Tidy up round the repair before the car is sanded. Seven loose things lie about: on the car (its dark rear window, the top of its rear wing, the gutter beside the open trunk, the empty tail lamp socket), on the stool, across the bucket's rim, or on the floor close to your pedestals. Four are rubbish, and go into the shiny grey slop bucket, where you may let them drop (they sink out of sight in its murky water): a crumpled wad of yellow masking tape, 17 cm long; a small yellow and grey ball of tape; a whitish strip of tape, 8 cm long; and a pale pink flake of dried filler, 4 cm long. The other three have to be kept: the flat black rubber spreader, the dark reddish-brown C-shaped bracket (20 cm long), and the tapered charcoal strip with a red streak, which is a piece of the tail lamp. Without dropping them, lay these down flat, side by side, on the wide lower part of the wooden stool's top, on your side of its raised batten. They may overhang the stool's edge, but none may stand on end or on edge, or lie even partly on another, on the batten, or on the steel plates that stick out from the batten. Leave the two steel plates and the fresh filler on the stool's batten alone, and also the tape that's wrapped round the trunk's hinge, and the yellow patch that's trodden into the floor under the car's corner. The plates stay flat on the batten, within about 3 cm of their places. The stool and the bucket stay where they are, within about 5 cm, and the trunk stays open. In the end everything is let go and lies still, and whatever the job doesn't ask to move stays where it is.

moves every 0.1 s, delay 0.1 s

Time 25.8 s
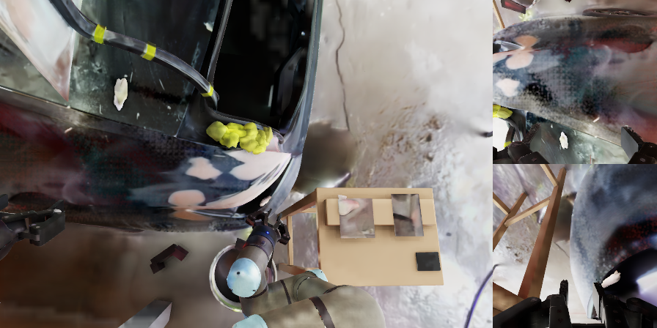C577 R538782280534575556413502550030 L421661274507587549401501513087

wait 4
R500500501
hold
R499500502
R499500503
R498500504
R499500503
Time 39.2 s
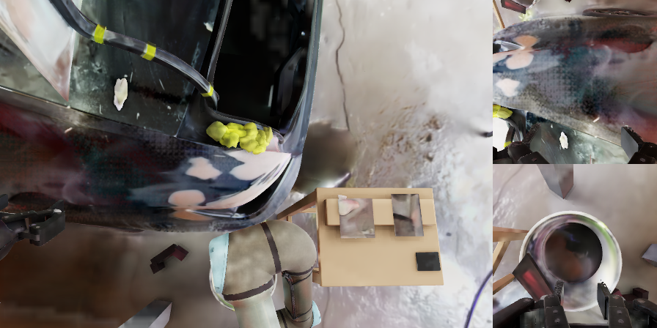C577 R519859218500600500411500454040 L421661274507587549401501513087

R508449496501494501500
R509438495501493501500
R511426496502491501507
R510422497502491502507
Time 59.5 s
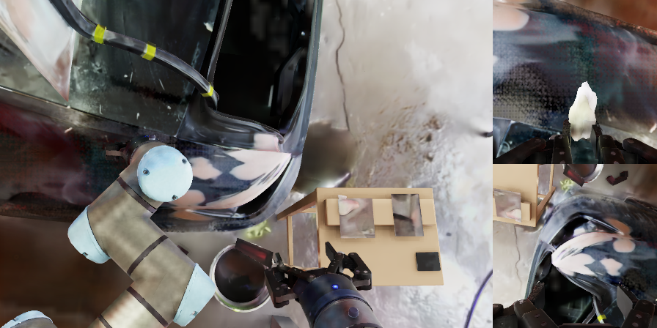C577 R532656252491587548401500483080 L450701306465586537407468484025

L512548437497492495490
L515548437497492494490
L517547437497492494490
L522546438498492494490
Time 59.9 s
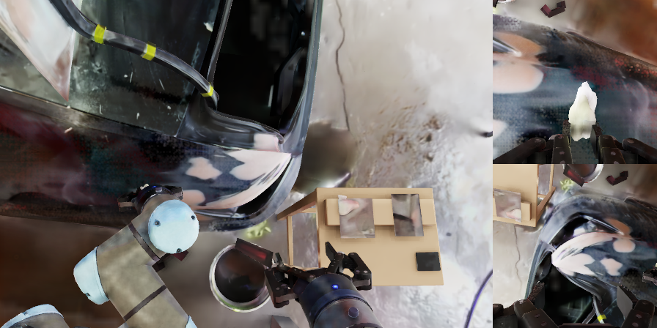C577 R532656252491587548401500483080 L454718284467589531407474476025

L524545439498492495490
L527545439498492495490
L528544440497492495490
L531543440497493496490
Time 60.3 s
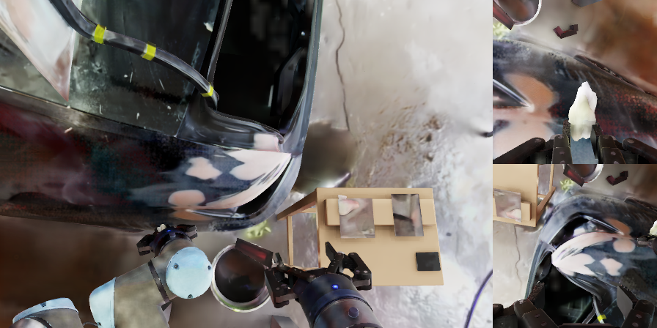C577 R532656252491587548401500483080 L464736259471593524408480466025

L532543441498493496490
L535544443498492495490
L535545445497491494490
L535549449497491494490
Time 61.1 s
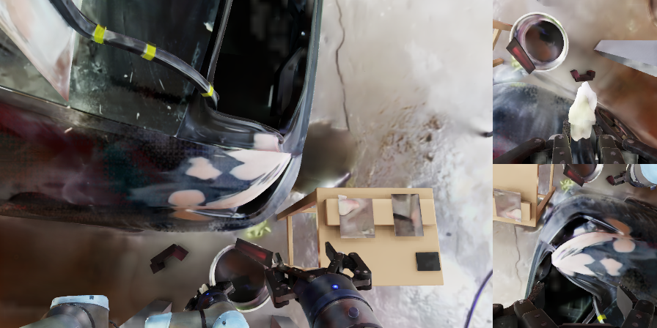C577 R532656252491587548401500483080 L488769224480597514415490449025

L527571478497491495490
L525573485497491495490
L523575490497492495490
L522576496498492495490
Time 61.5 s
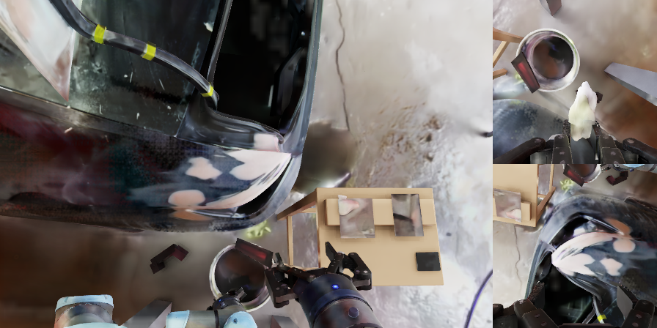C577 R532656252491587548401500483080 L499794216487599508420494440025

L521577499498492496490
L519577503498492496490
L517577506497492496490
L515577510497493496490
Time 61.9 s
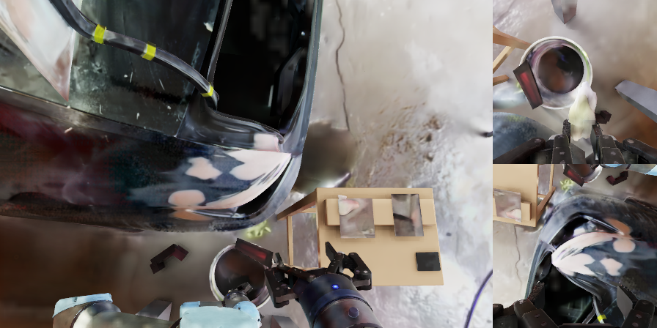C577 R532656252491587548401500483080 L507821216492600504426497432025

L514576512498493496490
L513569512498494496490
L510562511498494496490
L507546509498495497490
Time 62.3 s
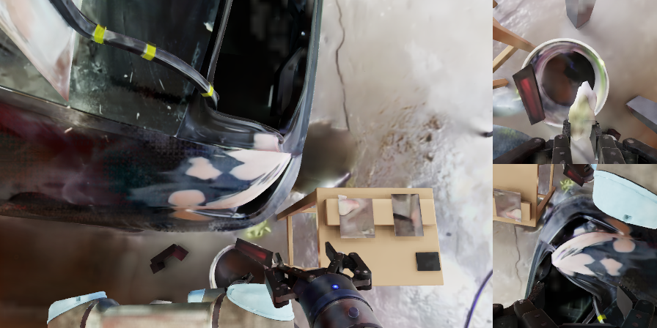C577 R532656252491587548401500483080 L513847220498600501432500426025

L504536507499496498490
L501519503500498500525
L498511501500499500525
L497503500500500501525
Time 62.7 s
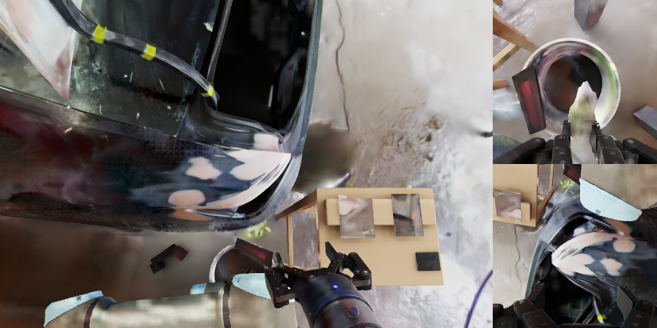C577 R532656252491587548401500483080 L516858222501600500435501424029

L498502500499500500516
L498501499
L498501499
L498501499
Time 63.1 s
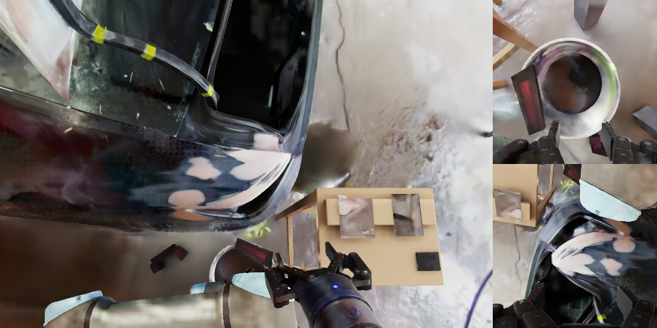C577 R532656252491587548401500483080 L516859222501600499435500424050

L498501500
hold
hold
hold
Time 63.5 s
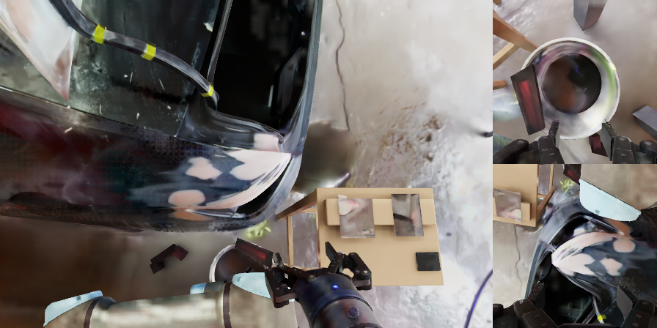C577 R532656252491587548401500483080 L515859222501600499435500424050

hold
hold
hold
L502509510501498501500
L505518519501496502500
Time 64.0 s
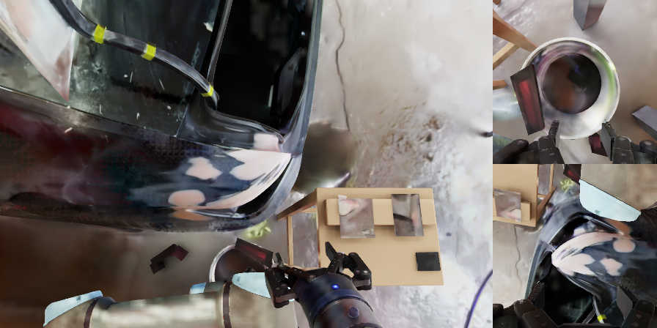C577 R532656252491587548401500483080 L515859223500600499436500424050

L514532532502494503512
L520538536502493503512
L532546537503491503519
L539548533503490503509
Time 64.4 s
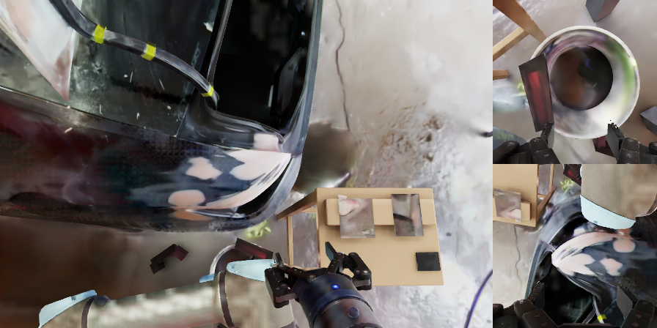C577 R532656252491587548401500483080 L521872235496600502443499418062

L542551533503489504518
L539552535502489504510
L527553529502492503512
L517553520501495502500
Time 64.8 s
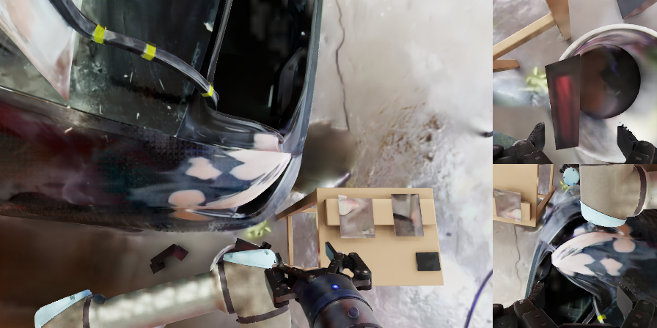C577 R532656252491587548401500483080 L534889245492600504452500412080

L504545509
L501536505
L499519501
L500508501
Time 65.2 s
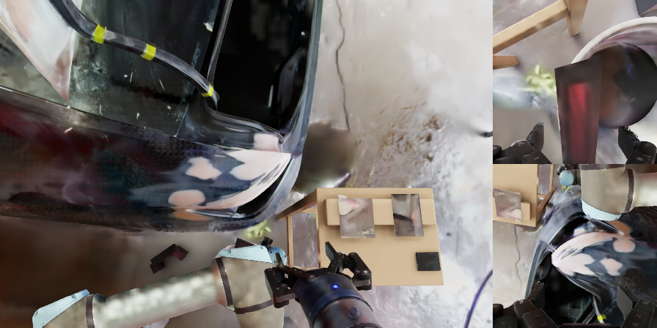C577 R532656252491587548401500483080 L537904248490599504455499411083

hold
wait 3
L502511501
L502522501500499499500
L500529501500498500500
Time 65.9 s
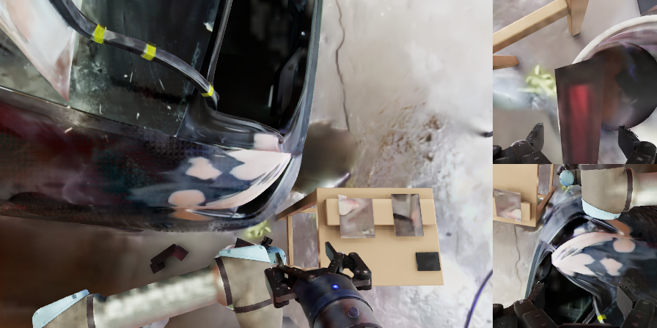C577 R532656252491587548401500483080 L537908249491599504455500411083

L498527500
L499524500
L498523500
L498515500500500500460
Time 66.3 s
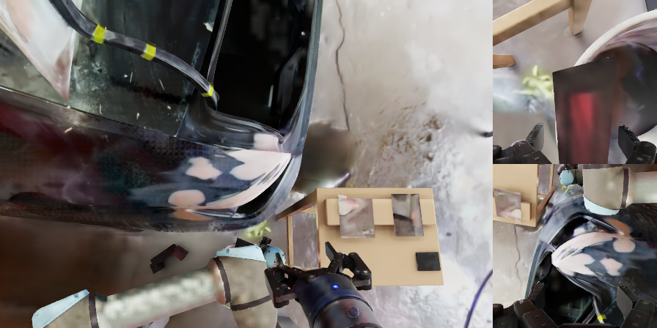C577 R532656252491587548401500483080 L537916249490599504457500410083

L498508500500500500460
L499502500500500500460
L500501500500500500460
L499499499500500500460
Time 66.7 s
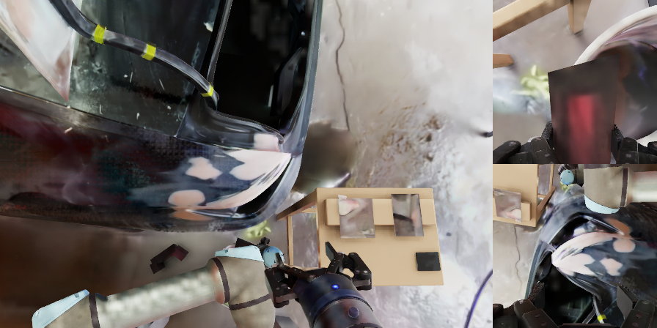C577 R532656252491587548401500483080 L536919249490599504457500410060

L501499500500500500460
L501490498500500499460
L498481496
L494471487
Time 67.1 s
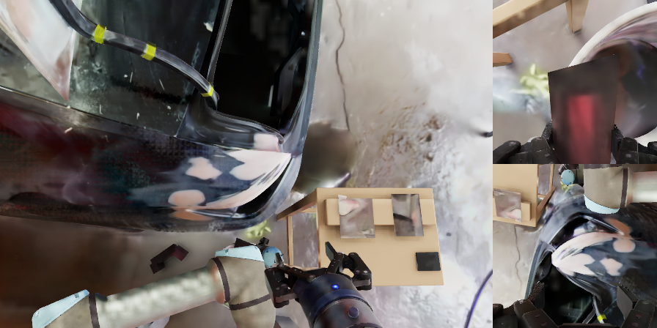C577 R532656252491587548401500483080 L535918248490599504457500410060

L490468480
L488471476
L490475480
L495486488
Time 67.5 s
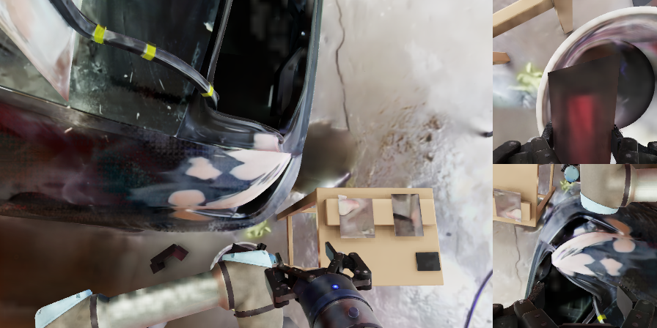C577 R532656252491587548401500483080 L531907241491599504457500410060

L499493495
L502499500
L502499500
L502499500
L502499500
L502499500
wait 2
